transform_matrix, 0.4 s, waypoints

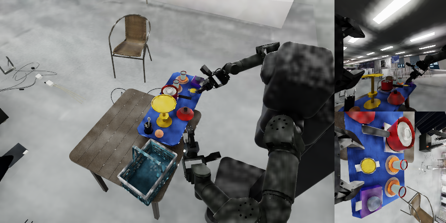R 453 -334 200, 69 -4 -72, -6 -100 0, 82. L 371 180 391, 52 -83 21, 18 -13 -97, 82. Camera 228 750 1192, 26 -60 -75, -92 -39 0
right matrix: 0.721 -0.055 0.691 0.453 -0.038 -0.998 -0.040 -0.334 0.692 0.003 -0.722 0.200; gripper: 0.082
left matrix: -0.837 0.184 0.515 0.371 -0.540 -0.133 -0.831 0.180 -0.084 -0.974 0.211 0.391; gripper: 0.082

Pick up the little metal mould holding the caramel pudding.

right matrix: 0.722 -0.056 0.690 0.490 -0.040 -0.998 -0.039 -0.339 0.691 0.001 -0.723 0.164
left matrix: -0.838 0.183 0.515 0.371 -0.540 -0.133 -0.831 0.180 -0.084 -0.974 0.210 0.391
